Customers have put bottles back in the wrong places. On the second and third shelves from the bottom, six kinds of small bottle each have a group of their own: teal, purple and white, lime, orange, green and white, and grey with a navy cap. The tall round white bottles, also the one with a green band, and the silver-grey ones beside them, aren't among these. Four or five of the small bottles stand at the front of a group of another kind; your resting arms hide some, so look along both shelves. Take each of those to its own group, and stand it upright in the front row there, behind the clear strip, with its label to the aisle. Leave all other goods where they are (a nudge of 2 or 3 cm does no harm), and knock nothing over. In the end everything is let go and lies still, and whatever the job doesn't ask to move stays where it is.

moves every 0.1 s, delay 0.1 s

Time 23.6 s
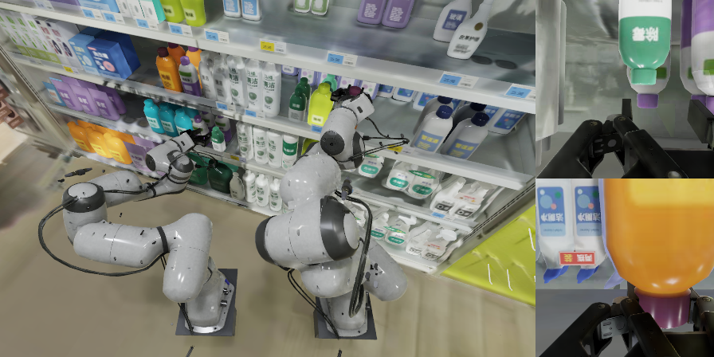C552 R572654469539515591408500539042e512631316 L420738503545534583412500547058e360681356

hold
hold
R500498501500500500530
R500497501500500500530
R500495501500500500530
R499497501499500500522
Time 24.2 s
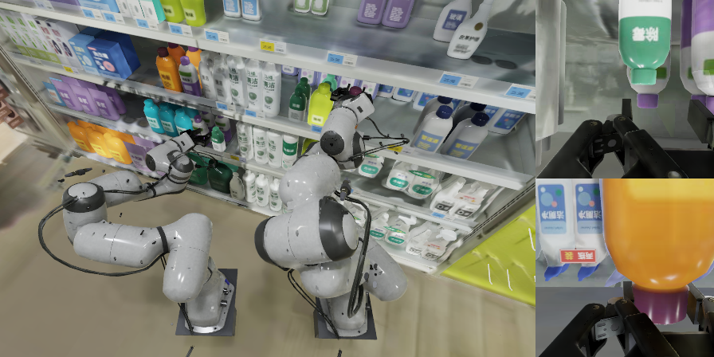C552 R572653469539514591408500540054e512631316 L420738503545534583412500547058e360681356

R500497500498500501514
R501496499497500502505
R499494494496500502500
R496495489495500502500
R489501478495499502500
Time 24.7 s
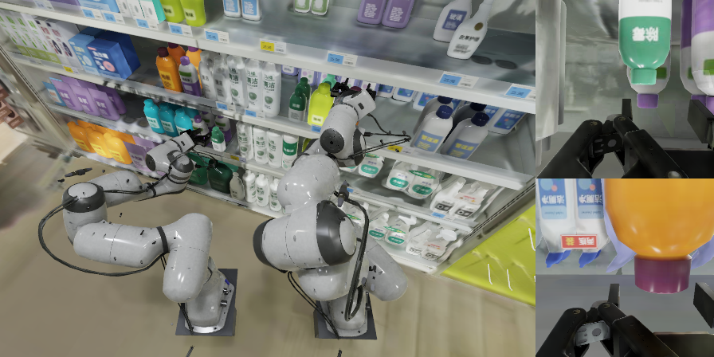C552 R572647468540511591409499540072e511633313 L420738503545534583412500547058e360681356

R486507469494499501500
R484514460494499500500
R485519453494500500500
R483520451494500500500
R482520450494501500500
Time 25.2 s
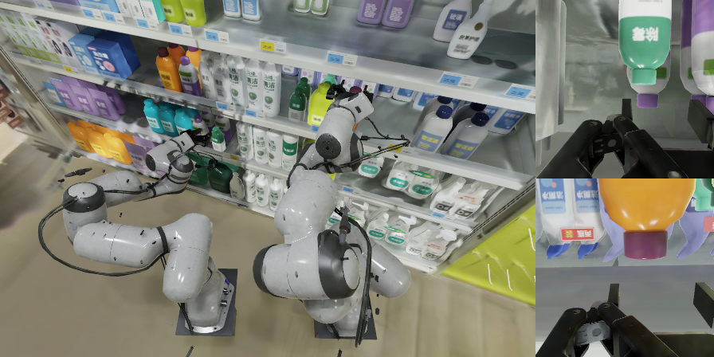C552 R566643458539511592408498539072e511638299 L420738503545534583412500547058e360681356

R475520458493501501500
R469520466492501502500
R465519480491501503511
R461520492490501503511
R460520505490501503509
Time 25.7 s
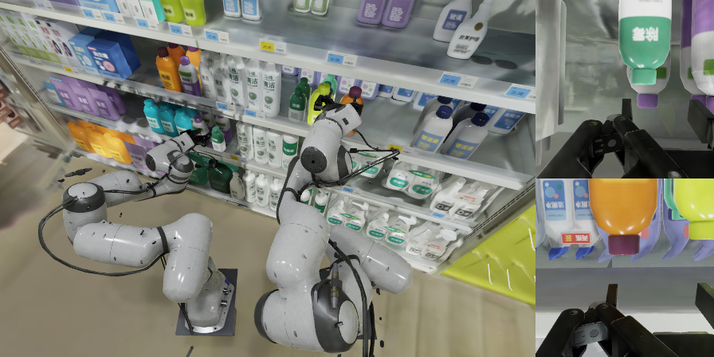C552 R554644446538515591408499539079e511652282 L420738503545534583412500547058e360681356

R459519514490501503500
R471517514491501503500
R478516519491501503500
R483517522491501503500
R485518524491501503500
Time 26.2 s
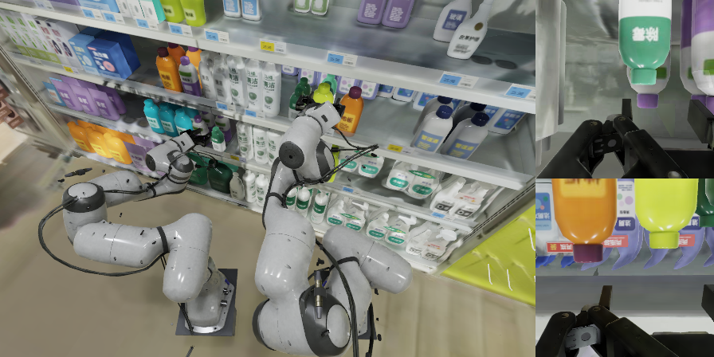C552 R541646448538519590408500539084e508656281 L420738503545534583412500547058e360681356

R489519526491500503500
R495519525492500503500
R498519524493500503500
R499519521493499503500
R499518519494499503500
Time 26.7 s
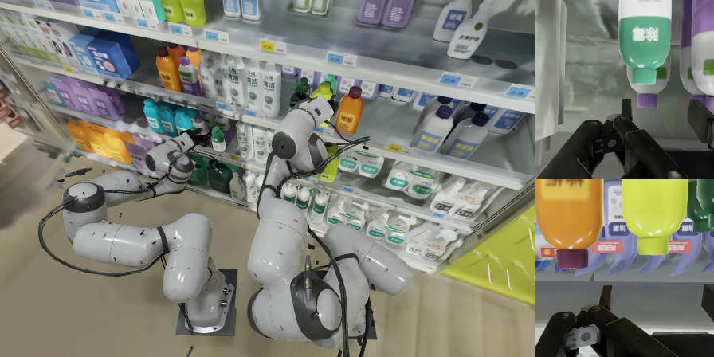C552 R539647454540522589409501541084e505654286 L420738503545534583412500547058e360681356

R498516517495498503500
R498515516495498503500
R499515516496498502500
R499514515496498502500
R499513513496498502500
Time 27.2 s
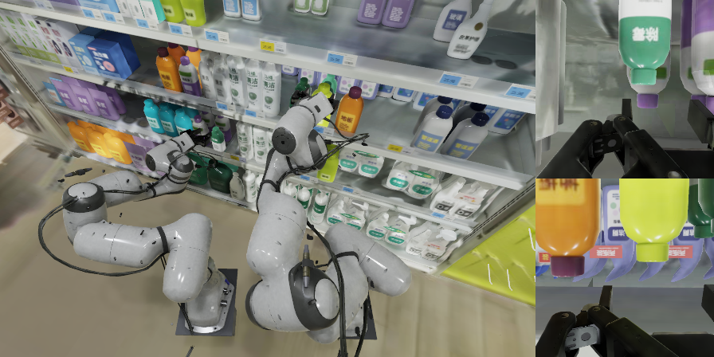C552 R539649457540524588409501541084e504652290 L420738503545534583412500547058e360681356

R498512511496498502500
R497512509496498502500
R497512508496498502500
R498512508496498502500
R498512508496498502500
R498512508496498502500
R498511508496498502500
R498511508497498502500
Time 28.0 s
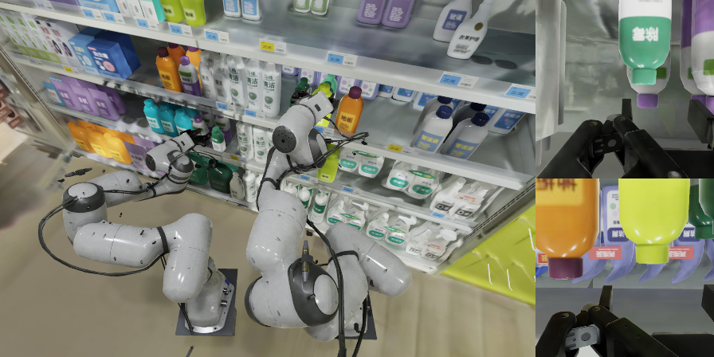C552 R539649459540524588409501541084e504651291 L420738503545534583412500547058e360681356

R498510507497498502500
R498509506497498501500
R498508505497498501500
R498507505498498501500
R498507505
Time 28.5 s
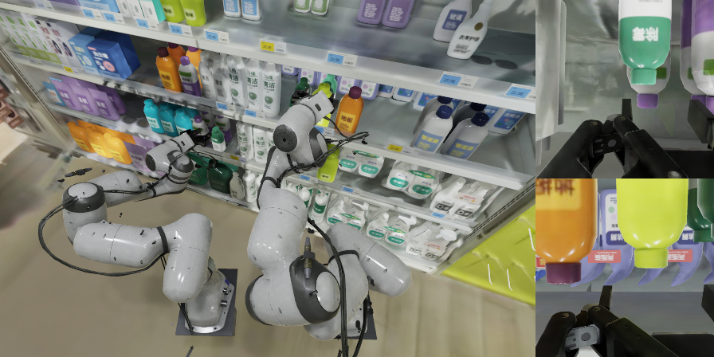C552 R539650459539526588409500541084e505650292 L420738503545534583412500547058e360681356

R498507504
R499508504497499501500
R499508504497499501500
R499508504497499501500
R499508504497499501500
R499508504497499501500
R499507504
R499505503
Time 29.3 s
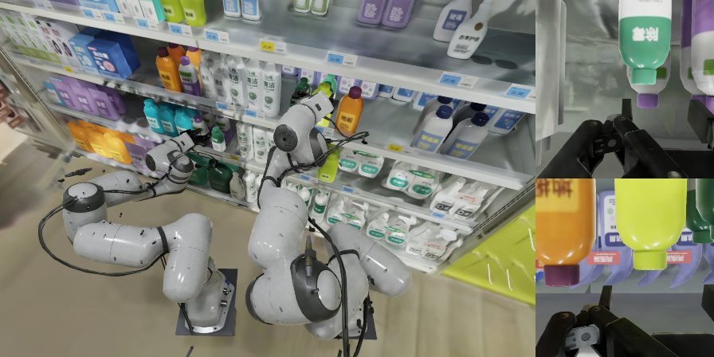C552 R539651460539526588408499540084e505649292 L420738503545534583412500547058e360681356

R499503502
hold
hold
hold
R500499498
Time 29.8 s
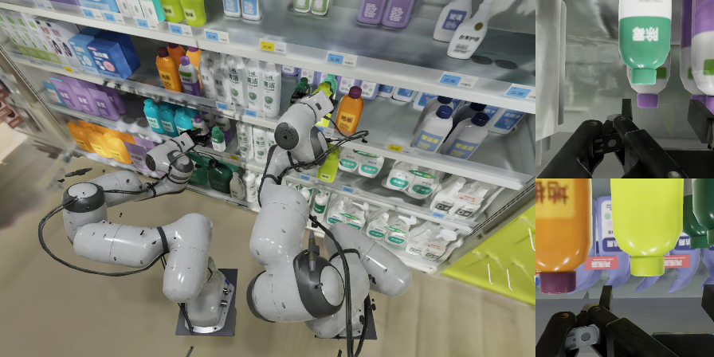C552 R539652461538528588408499540084e506647293 L420738503545534583412500547058e360681356

R500499498
R500499498
R500499498
R500500498
R501500498
R501500498
R502501502
R504502506
R509505517
R513508528
R516509538
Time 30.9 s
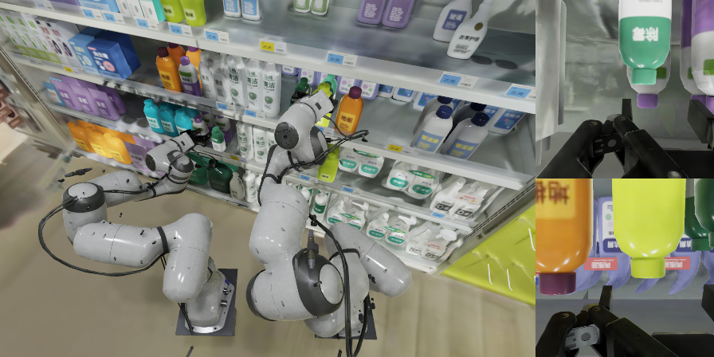C552 R540653462538529588408500540084e505646295 L420738503545534583412500547058e360681356

R518510544
R516510544
R514508541
R508506532
R504503524
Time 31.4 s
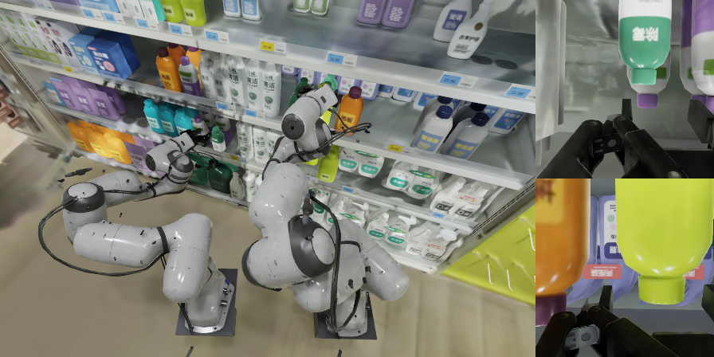C552 R546658475540529587409501541084e503641310 L420738503545534583412500547058e360681356

R500501515
R498499508
R498498504502498500460
R498498503502499500460
R499499503502499500460
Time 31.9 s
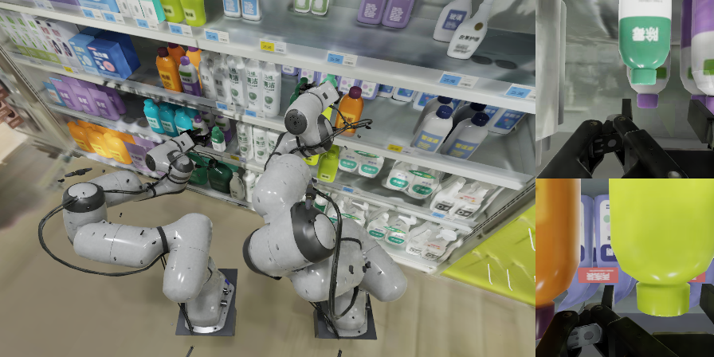C552 R547658479539529588409500540076e504639315 L420738503545534583412500547058e360681356

R499499502501499500460
R499498502501499500460
R500498502501499500460
R500498502501499500460
R500498502501499500460
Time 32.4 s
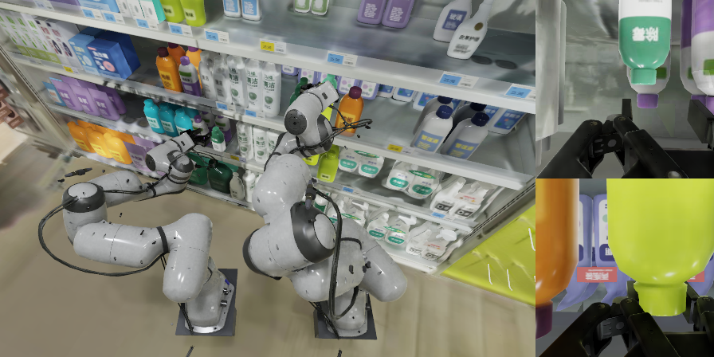C552 R547658479539529588408501540042e504639315 L420738503545534583412500547058e360681356

R500494501502499500460
R500490500
R499478498503499499490
R498467495504499499490
R497458493504499499490
R497452492504500499490
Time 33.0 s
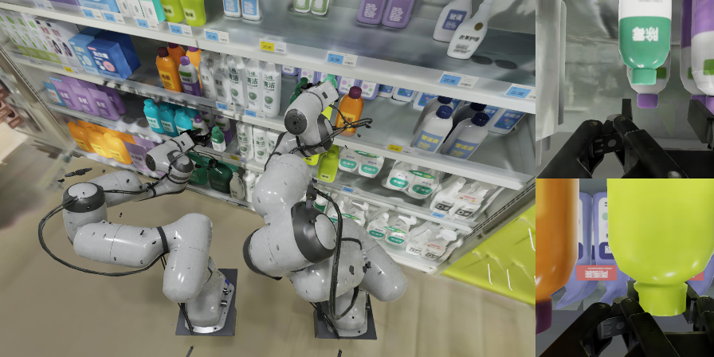C552 R547656479538528588408501540042e504638315 L420738503545534583412500547058e360681356

R497457492504500499490
R498464493503500499490
R499473494503501499490
R500479495
R501482495
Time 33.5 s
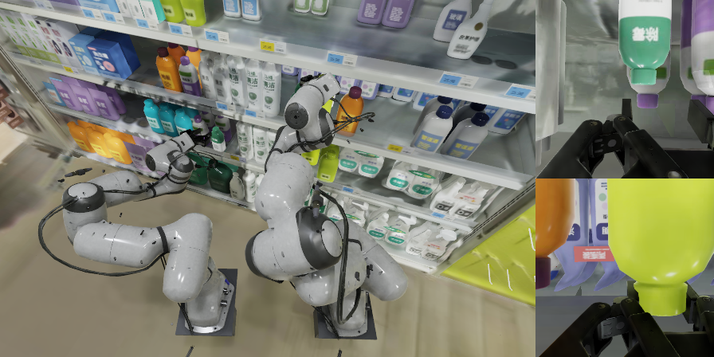C552 R546648478537526589408499539042e506637312 L420738503545534583412500547058e360681356

R501482495
R501482495
R501482495
R501482495
R500484495
R500489496
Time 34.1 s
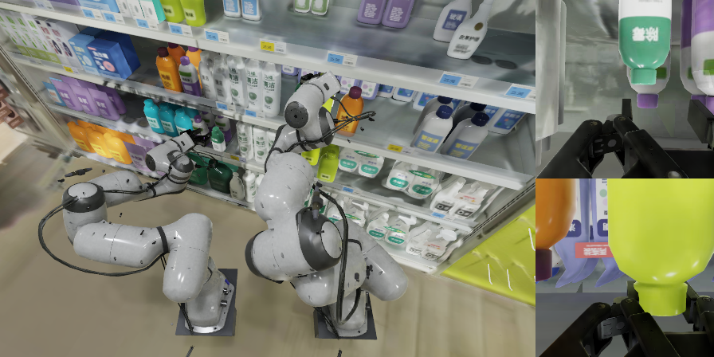C552 R546646478538525589408499539042e505638312 L420738503545534583412500547058e360681356

R499494497
R500498499
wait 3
R499499495
R497499490
R492498478
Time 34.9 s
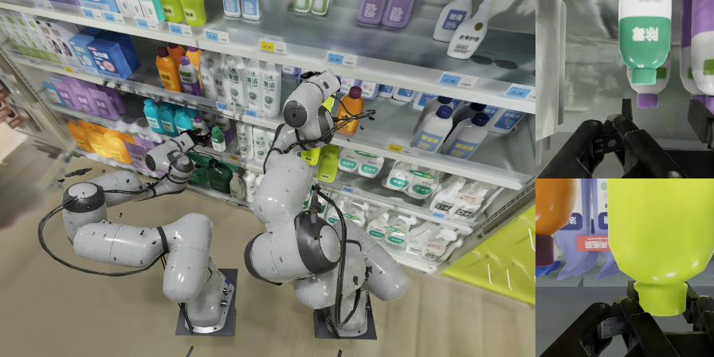C552 R545644477538524589408500540042e505639310 L420738503545534583412500547058e360681356

R489498466
R487499456
R486500450
R487501447
R489501447
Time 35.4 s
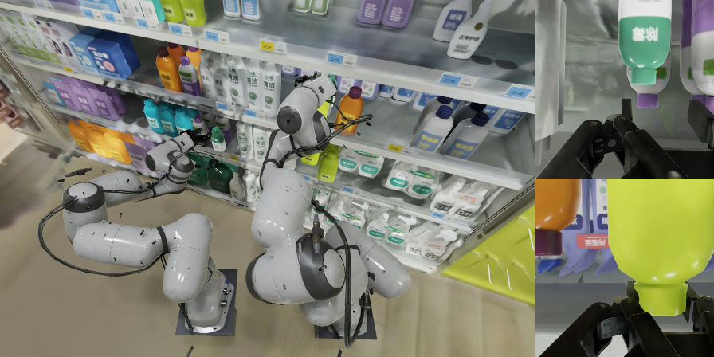C552 R539642466537525589408500539042e506643299 L420738503545534583412500547058e360681356

R490501450
R491501453
R492504466
R493507477
R495521489
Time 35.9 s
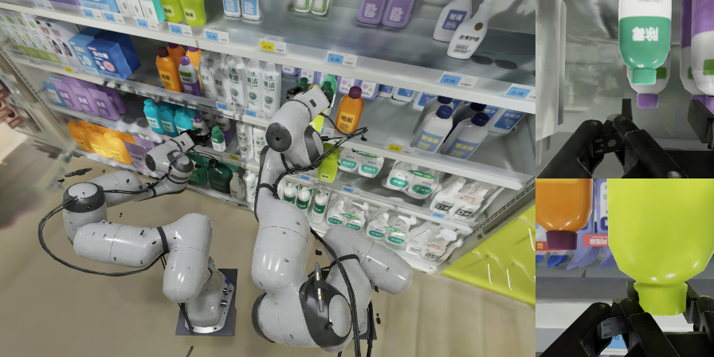C552 R533640451537525589408502538042e508653283 L420738503545534583412500547058e360681356

R496533496501502502490
R498547499
R499553500
R501553499
R502551498
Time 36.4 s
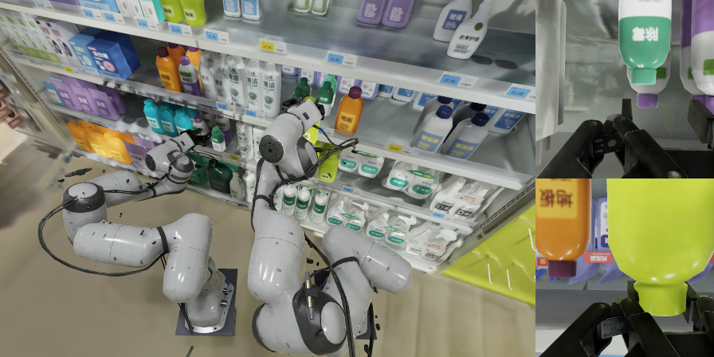C552 R530652449539527588408502540042e507658280 L420738503545534583412500547058e360681356

R503550498503499501490
R504549498503499501490
R505548497503499501490
R505548497503499501490
R504548497504499502490
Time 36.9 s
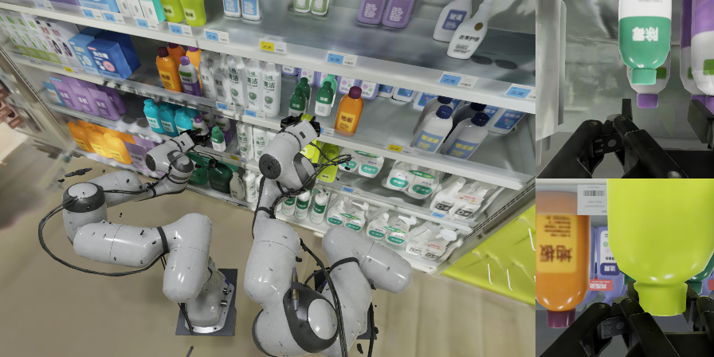C552 R529671449539528588408503540042e506662280 L420738503545534583412500547058e360681356

R504548497504499502490
R505548498504499502490
R506547499504500501490
R507546500503500501490
R508546502503500501490
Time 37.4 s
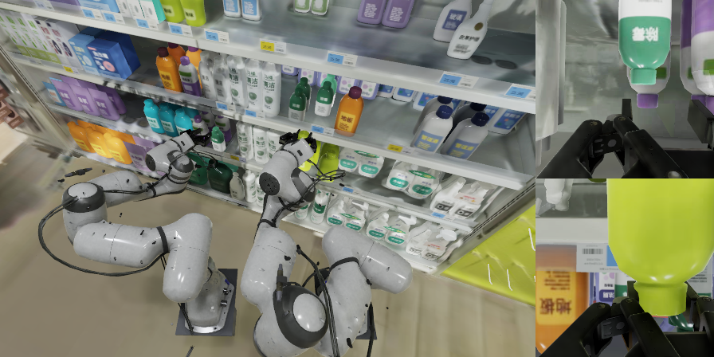C552 R528690448539529588408503540042e503665280 L420738503545534583412500547058e360681356

R509545503504500501490
R509545503504499502490
R509544504504499502490
R509539504503499502490
R509530503503499502490
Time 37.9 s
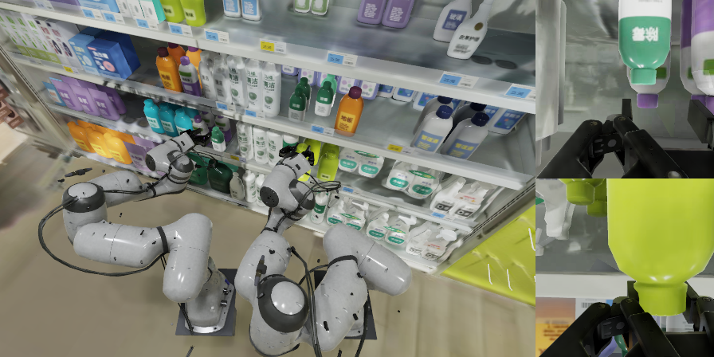C552 R529708449539529587408503540042e498670285 L420738503545534583412500547058e360681356

R508524503503499502490
R506519503503499502490
R505516503504499502490
R504513503504499502490
R504510503504499502490
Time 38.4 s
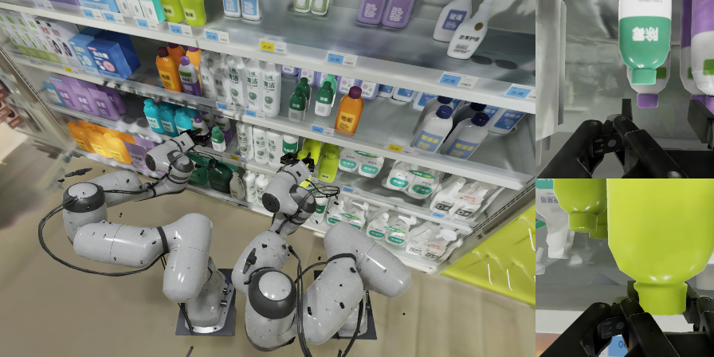C552 R530718450540530587409503540042e494673289 L420738503545534583412500547058e360681356

R504506503504499502490
R504504503504499502490
R504503503505499502490
R504504503505499502490
R504502502505498501490
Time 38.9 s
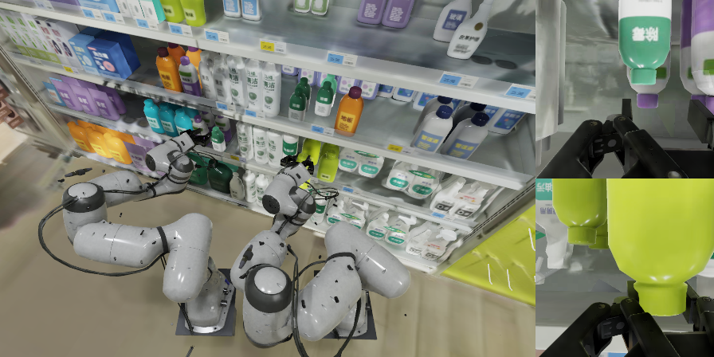C552 R530722450540531586409503541042e493674291 L420738503545534583412500547058e360681356

R504499502505498501490
R504496502505499501490
R504495501505499501490
R504494501505499501490
R504494501505499501490
R505494501505499501490
R505494501505499501490
R505494501505499501490
R504495501505499501490
R504495501505499501490
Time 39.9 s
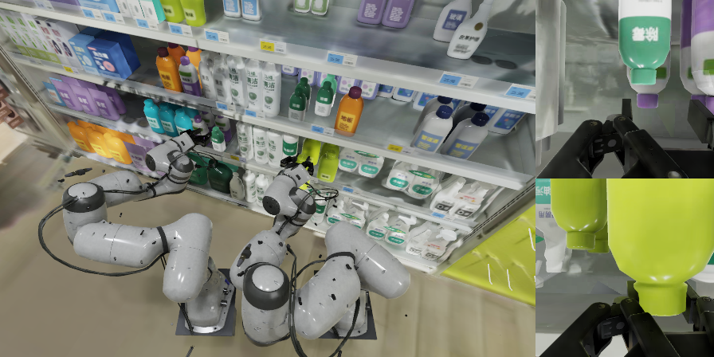C552 R530724451539531587409502540042e492675292 L420738503545534583412500547058e360681356

R505495500504499501490
R504495500503499501490
R504495500503499501490
R504496499503499501490
R504496499503499501490
R504496499503499501490
R504496499
R504496499
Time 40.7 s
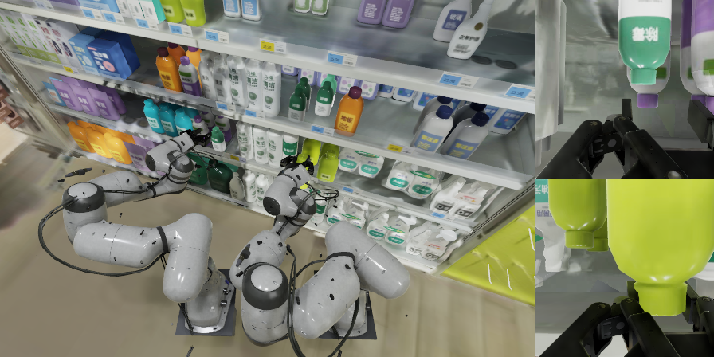C552 R530724451539530587408501540042e491676293 L420738503545534583412500547058e360681356

R504497499
R504497499
R503498499
R502499499
hold
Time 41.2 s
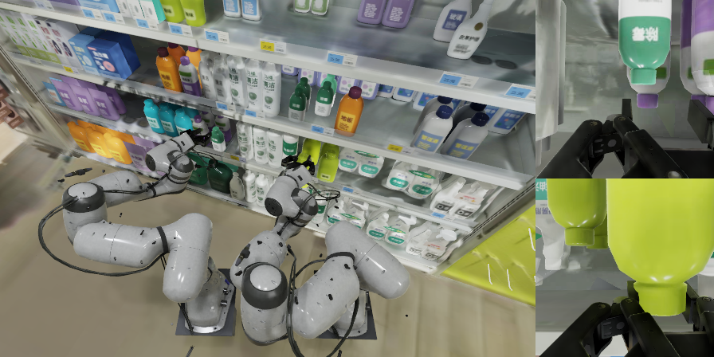C552 R531723451538528588408500540042e491676293 L420738503545534583412500547058e360681356

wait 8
R501500504 L503503502
R503500509 L506506505
R507501521 L513512513
R511503533 L519519521
R513504543 L521523532
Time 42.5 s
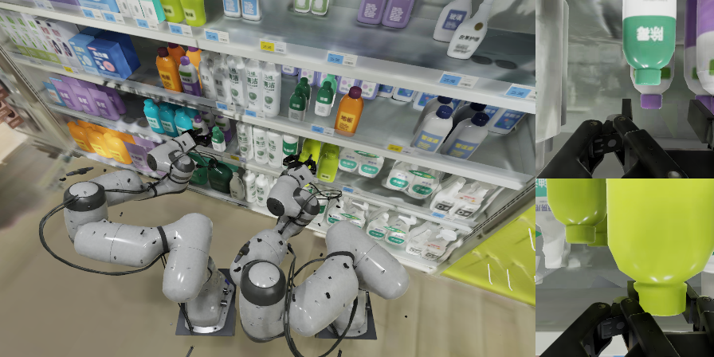C552 R533722453538527589408499539042e489676297 L422739504545534583412500548058e361681359

R514506550 L521524540
R513506552 L518522543
R511506552497499500490 L514521543
R508505548496499500490 L508518535
R505504545496498500490 L503516527
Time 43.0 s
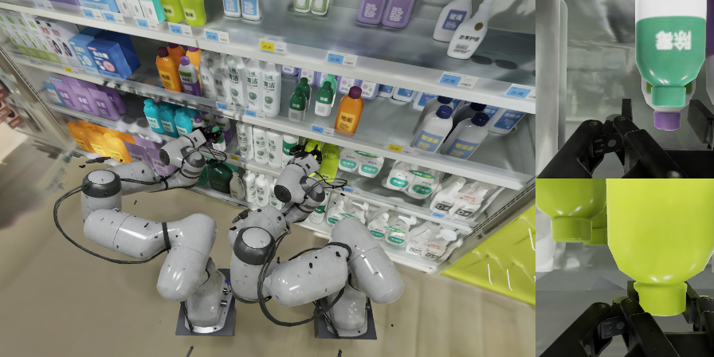C552 R541724468539525588409499541042e483677319 L431744515545535582413500549058e366684371

R500502535497498500490 L498513518
R496501527497498501490 L495511512
R493504517497498501490 L494509508500499499460
R490508510497498501490 L495508506500499499460
R490517505497498501490 L497507506500499499460
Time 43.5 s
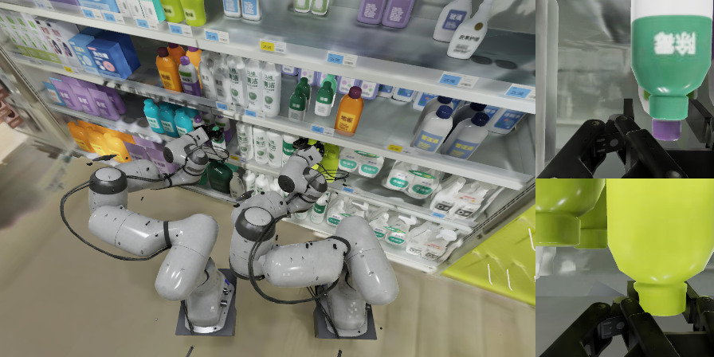C552 R544726478540526588409500541042e482678332 L432746519545535582412500548050e368687375

R490524503498498501490 L498507505500499499460
R492528504 L498507505500500499466
R493527505 L499507505500500499467
R494520507 L499503504500500499467
R494512508 L498498504500500499467
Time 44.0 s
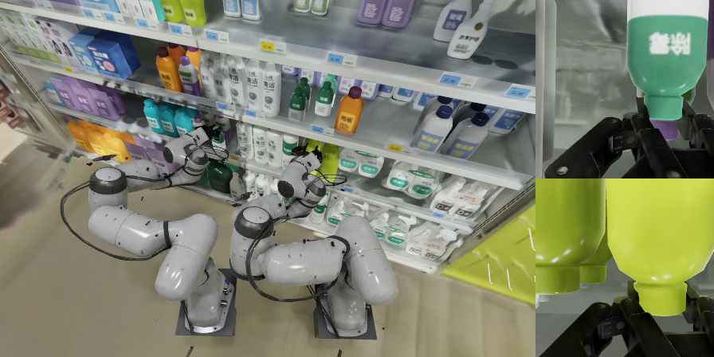C552 R543737476539529587408502540042e481681334 L431746519545534583412500548032e368687375

R493503509 L498488503
R493499508 L498480502
R492499507 L498474501
R492499506 L498474501
R492499506 L499472500
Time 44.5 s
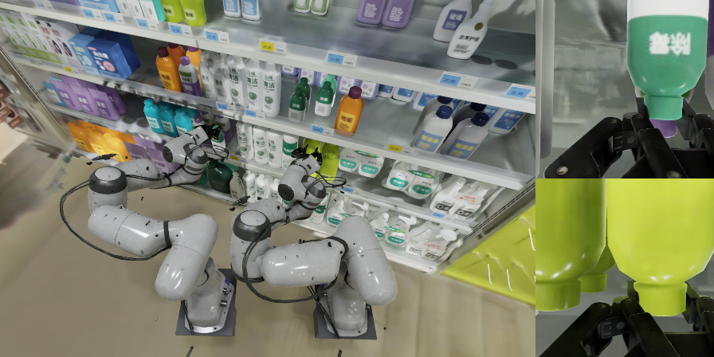C552 R544739477539527588408502540042e481686334 L431744519544535583412500547032e368686375

R492499506 L499473499
R493499506 L499475498
R493499505 L499476497
R495499504 L499477497
R497499502 L499479497
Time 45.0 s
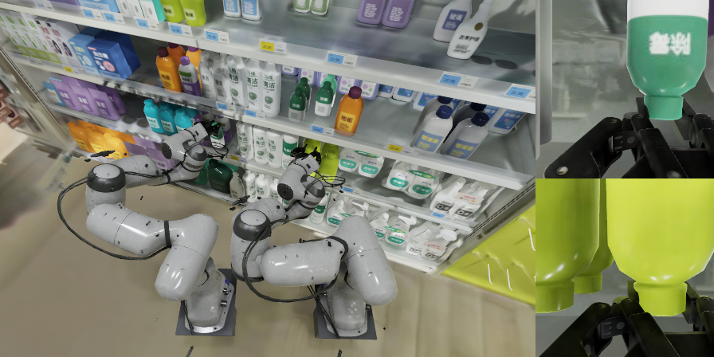C552 R542739478538527588408501539042e481686334 L431739520544534583412498547032e368682375

R498499502 L499479497
R498499501 L499478498
R498499501e500501498 L499480498
R498499501e500501498 L499482498
R498499501 L499485498
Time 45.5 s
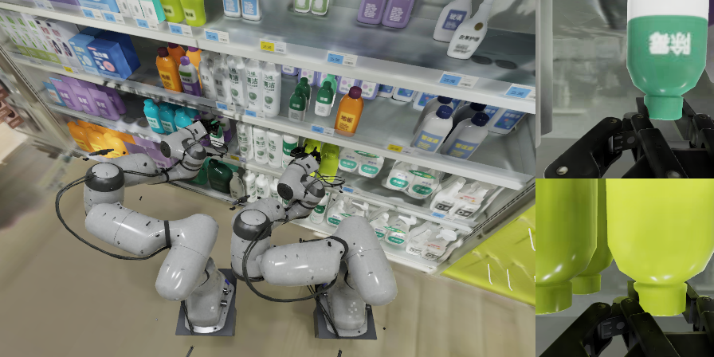C552 R542739478538527588408500539042e481686335 L431736519544534583412498547032e368679374

R498499501 L499486498
R498499501 L499487499
R498499500 L499487499
R498499500 L500487499
R498499500 L500487499
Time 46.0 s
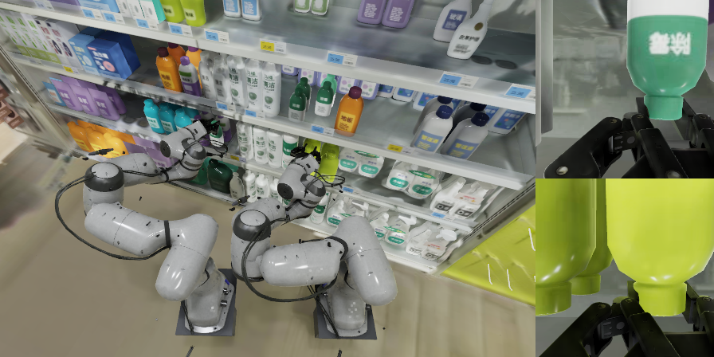C552 R542739479538527588408500539042e481687335 L430736519544535583412498547032e368679374

R498499500 L500487499
R498499500 L499487500
R498499500 L499487500
R498499499 L499488500
L499490499
L500492499
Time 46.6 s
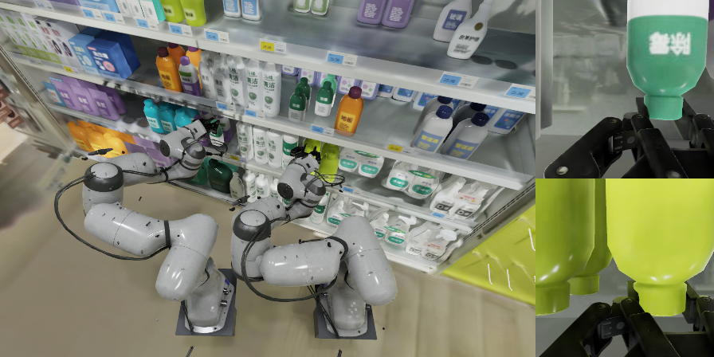C552 R542739479538527589408500539042e481687335 L430735519544534583412499547032e368678373

L500493499
L500495499
L500495499
L500495499
R502499499 L500495500
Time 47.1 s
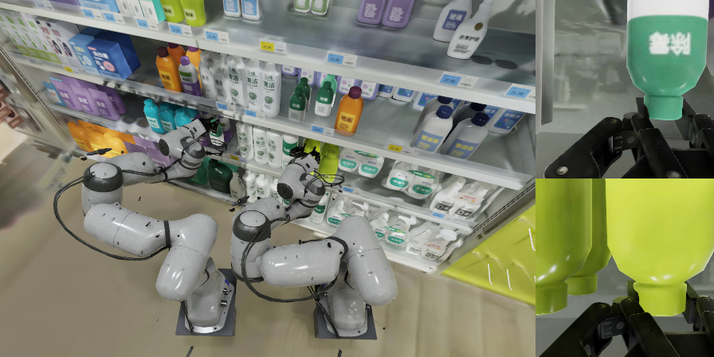C552 R541739479537528589408500539042e481687334 L430734519544534583412500547032e368677373

R502499499 L500496500
R502499500 L500497500
R502499500 L500497500
R502499500 L500497500
R502499500 L500497500
R502499500 L500497500
R502499500 L500497500
L499498500
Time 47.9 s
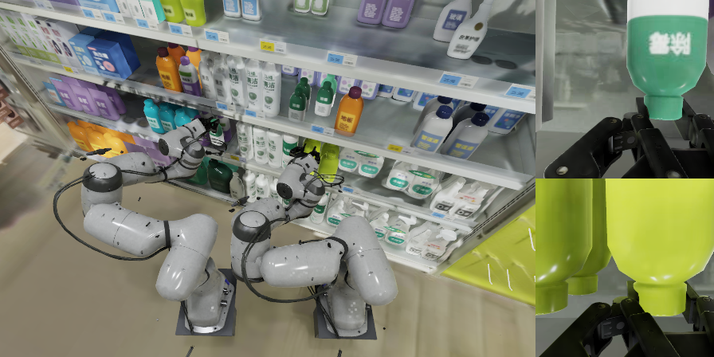C552 R541739478538528588408500539042e481687334 L430733519545534583412500547032e368677373

hold
hold
hold
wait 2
R500498500500500500524 L500497499
R500497500500500500524 L500495498
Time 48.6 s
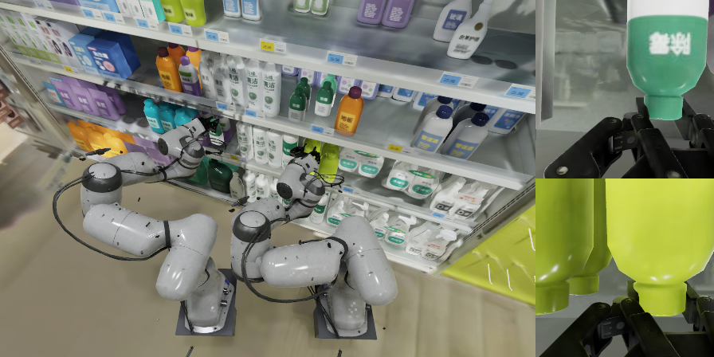C552 R542739479538528588408500540042e481687334 L430733519545534583412501547032e368677372

R500495499500500500524 L495494484
R500495498499500499517 L489494470
R499503496497500499508 L488496468
R497502489496500499500 L484497460
R496499484496500499500 L485497457
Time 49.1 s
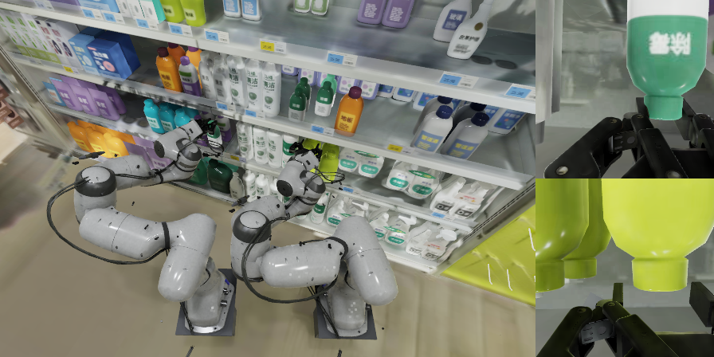C552 R542734480538525589408498540066e481686333 L428731513545534583412501548032e365675366

R494496479496500500500 L486496455
R490501467496500500500 L488491453
R487508456495500500500 L491487452
R485513450495500499500 L493485453
R485512446496500499500 L502476457
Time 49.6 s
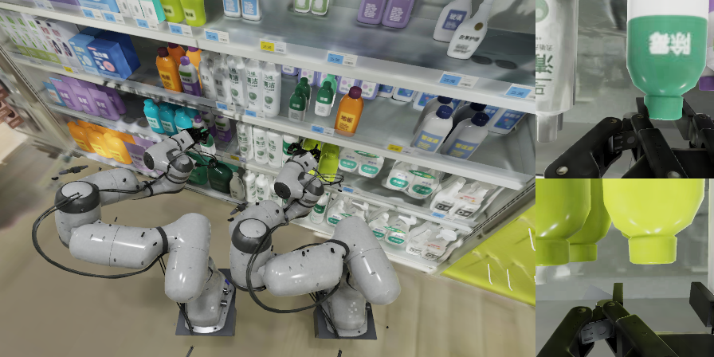C552 R538729473538525589408499539066e482683324 L422730497545534583412501547032e361672351

R485510445497500500500 L509469462
R491510458 L510474476
R494507464 L516470484
R497503469 L519467490
R497500470498502502500 L522460492
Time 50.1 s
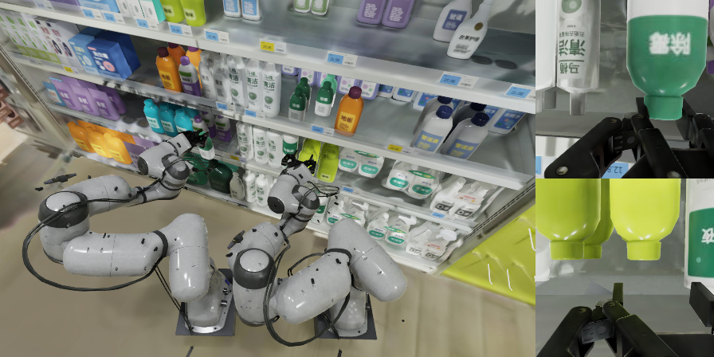C552 R532729458537526589408501538066e486682303 L425721485546534582413501549032e361664339

R496487472 L526449491
R495475473 L529441489
R497458477498500501500 L531436487501497501490
R499448481497499499500 L532434487501496502490
R501442487496499499500 L531437487500496502490
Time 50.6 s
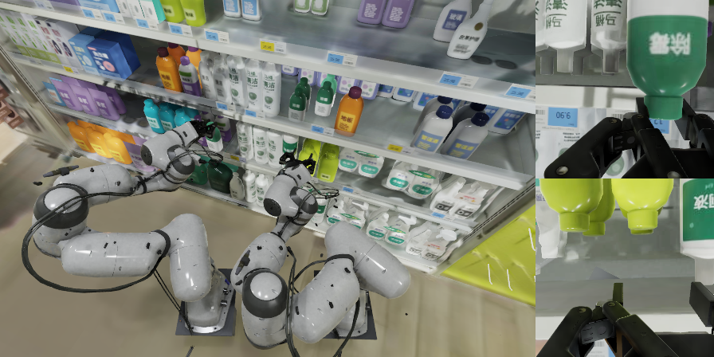C552 R530715451538523590408497539066e493678290 L438701480548534581414501551032e369650335

R503440491495499498500 L530439489500495501490
R502449495494499498500 L522451492501496501490
R502457497494499498500 L516461496501496500490
R500464499495499498500 L510466498501497499490
R497477501496499498500 L503471501502497498490
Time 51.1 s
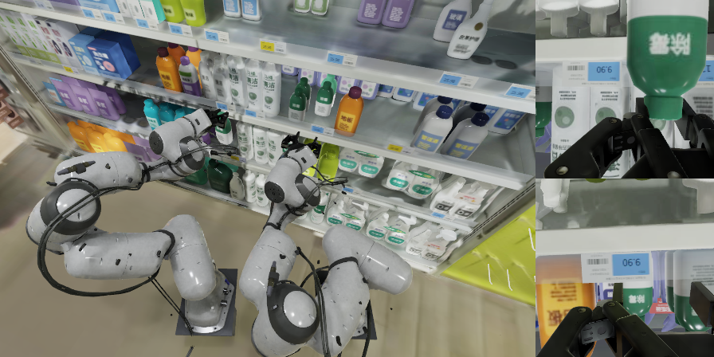C552 R531689448537524590408497539066e502667281 L451685474546537581413500549032e382634329

R496476502496499497500 L503468501503497498490
R496472503496499497500 L504465501504498498490
R496465503496499497500 L507462500504498497490
R495473502497499497500 L505464501504498497490
R497472501497499497500 L506464501504498497490
